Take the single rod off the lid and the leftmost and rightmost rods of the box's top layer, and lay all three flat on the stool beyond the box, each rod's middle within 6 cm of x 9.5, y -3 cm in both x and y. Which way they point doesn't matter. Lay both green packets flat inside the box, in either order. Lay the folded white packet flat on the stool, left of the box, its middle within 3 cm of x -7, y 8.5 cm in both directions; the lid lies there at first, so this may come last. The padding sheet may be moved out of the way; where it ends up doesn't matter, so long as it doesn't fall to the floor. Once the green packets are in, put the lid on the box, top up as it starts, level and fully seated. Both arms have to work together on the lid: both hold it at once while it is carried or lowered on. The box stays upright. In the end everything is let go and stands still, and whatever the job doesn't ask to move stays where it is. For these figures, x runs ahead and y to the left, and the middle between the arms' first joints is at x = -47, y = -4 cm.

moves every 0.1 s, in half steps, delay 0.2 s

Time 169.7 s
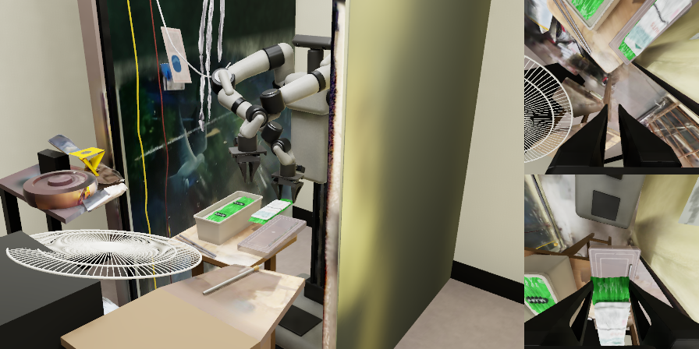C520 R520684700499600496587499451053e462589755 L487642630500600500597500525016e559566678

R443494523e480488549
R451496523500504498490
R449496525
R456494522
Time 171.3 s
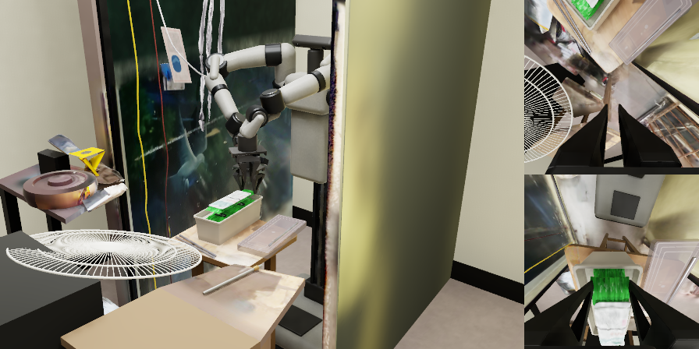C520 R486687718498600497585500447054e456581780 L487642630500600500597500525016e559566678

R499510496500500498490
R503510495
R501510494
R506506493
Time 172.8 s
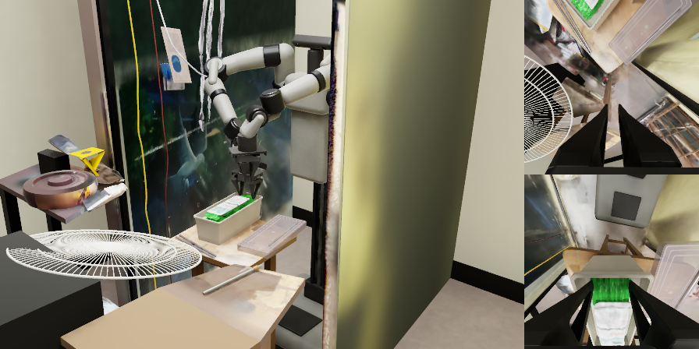C520 R485691718499600498585500447054e456584779 L487642630500600500597500525016e559566678

hold
hold
R500500502502500500514
R500500502502500500511
R500500500500500500510
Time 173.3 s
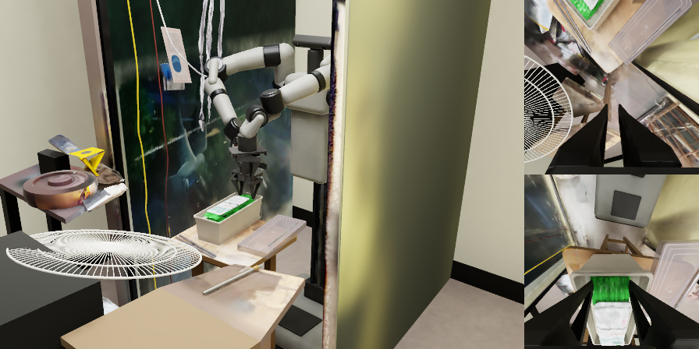C520 R485691717499600497585500447054e456583779 L487642630500600500597500525016e559566678

R502506507
R504506509
R502504509
R501504506
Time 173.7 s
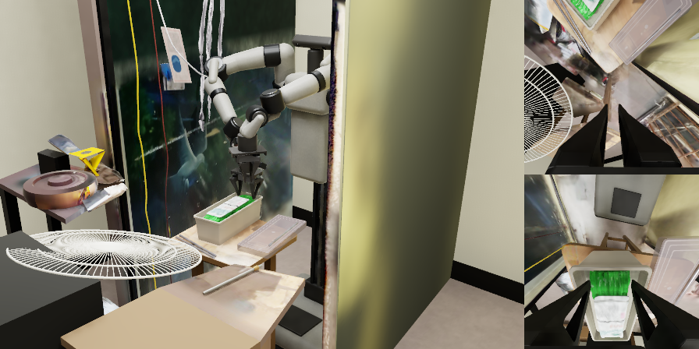C520 R484690716498600497585500447063e456583779 L487642630500600500597500525016e559566678

R501502504
hold
R501480502
R502460500
R489452479
R470456456502500500500
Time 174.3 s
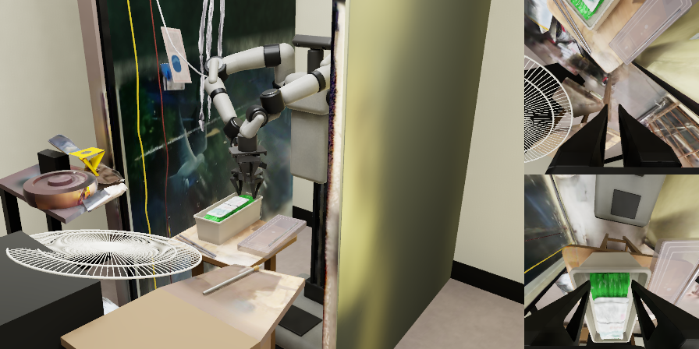C520 R486688717500600497585499447063e456582779 L487642630500600500597500525016e559566678

R462470446
R469484449
R485490461
R485492470502500500500
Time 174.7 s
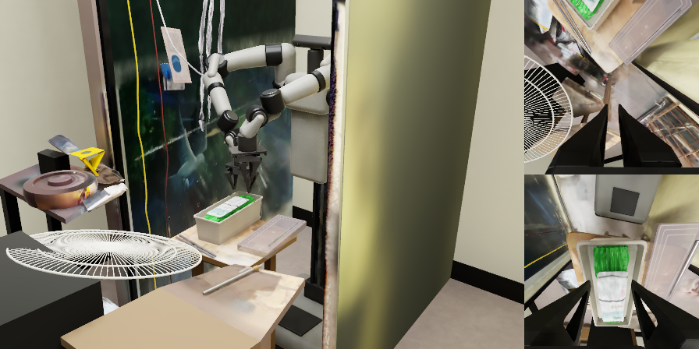C520 R479681708500600498584499446063e457580776 L487642630500600500597500525016e559566678

R488494474
R491496479
R492496482
R494496484
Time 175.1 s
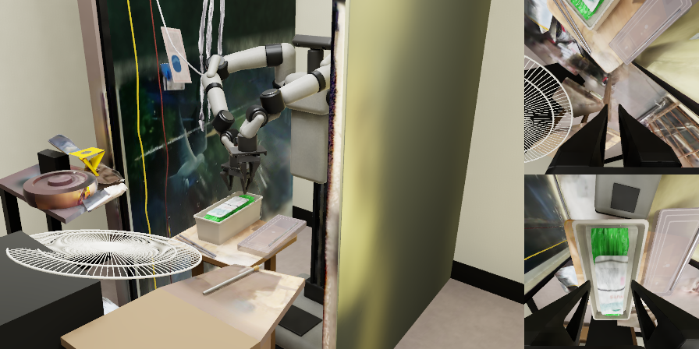C520 R476680703499600499584500446063e457581772 L487642630500600500597500525016e559566678

R494496484502500499500
R494496484
R494496484
R497496489
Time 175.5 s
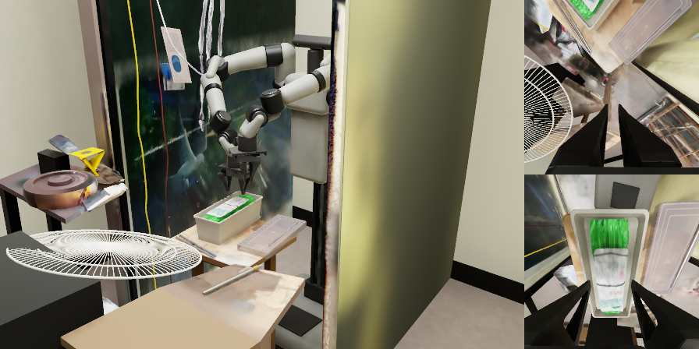C520 R474679701500600500584500446063e457581770 L487642630500600500597500525016e559566678

R498498493
hold
hold
hold
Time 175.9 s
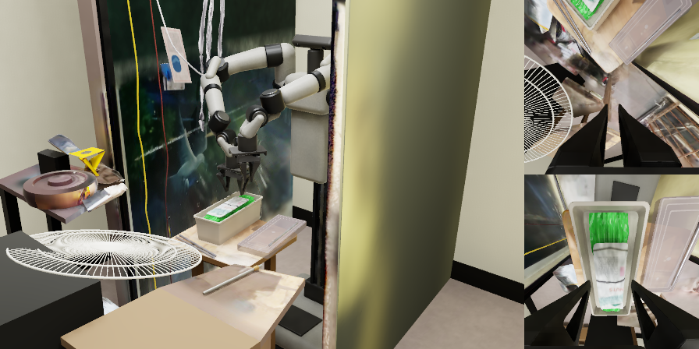C520 R474679699500600500584500446063e457582769 L487642630500600500597500525016e559566678

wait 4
R500514500500500500511
R500526502500500500511
R501530502500500500507
R500524500
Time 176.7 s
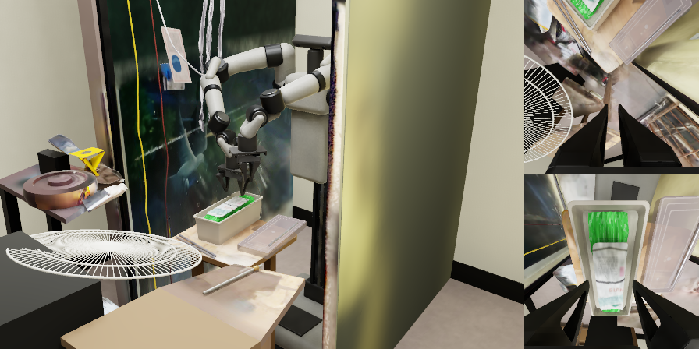C520 R474681699500600500584500446072e457583769 L487642630500600500597500525016e559566678

R500520500
R502520499
R500516500
R502516500
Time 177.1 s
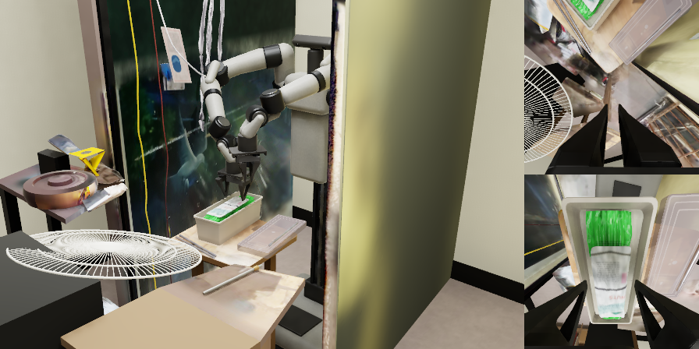C520 R474685699500600501584501446073e457586768 L487642630500600500597500525016e559566678

R500516500
R500516500
R500510500
R500506498
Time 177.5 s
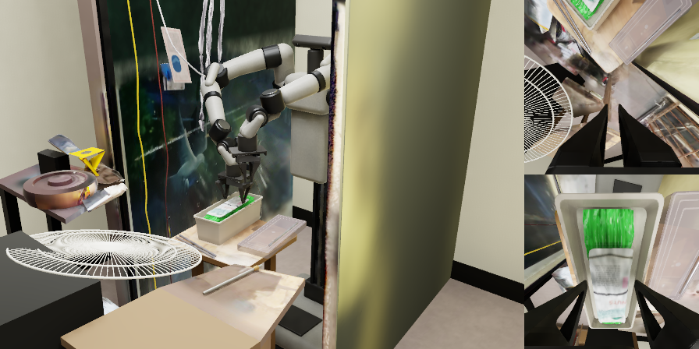C520 R474688700500600501584501446073e457587767 L487642630500600500597500525016e559566678

hold
hold
hold
hold
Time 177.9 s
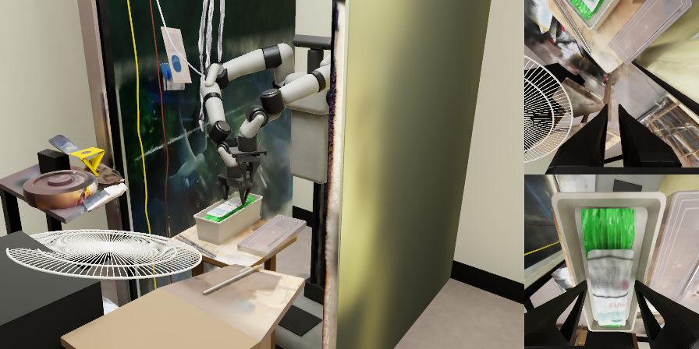C520 R474688700500600501584501446073e457588767 L487642630500600500597500525016e559566678

hold
hold
hold
hold
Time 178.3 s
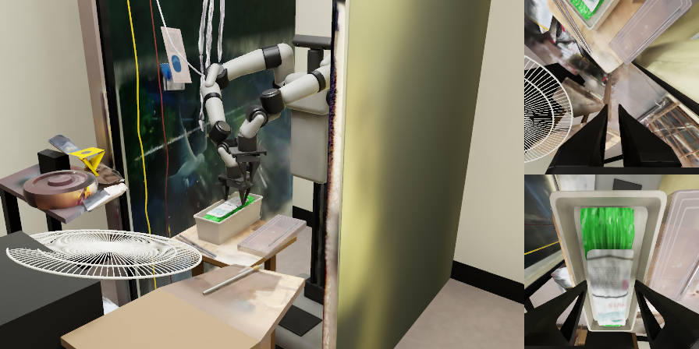C520 R474688699500600500584500446073e457588767 L487642630500600500597500525016e559566678

R500504502
R500510500
R500508502
hold
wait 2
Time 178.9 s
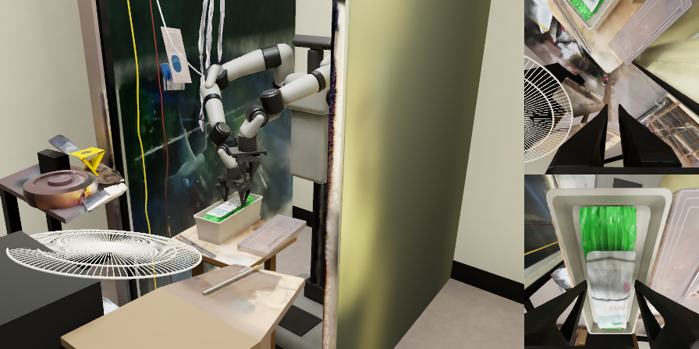C520 R474690700500600500584500446073e457588767 L487642630500600500597500525016e559566678

R500496498500500500493
R500494498500500500493
R502494499500500500495
R502498500
hold
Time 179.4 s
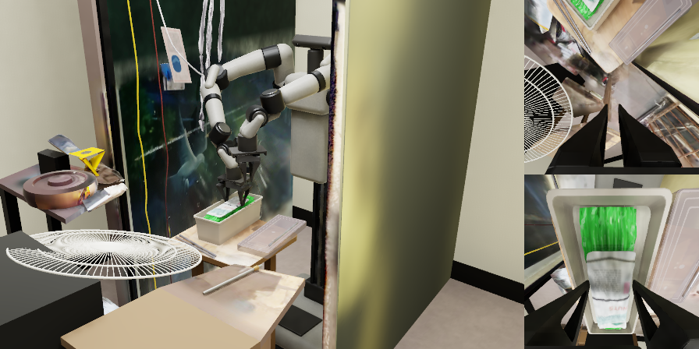C520 R474690700500600500584500446066e457588767 L487642630500600500597500525016e559566678

hold
R500496500
R498492500
R498494500
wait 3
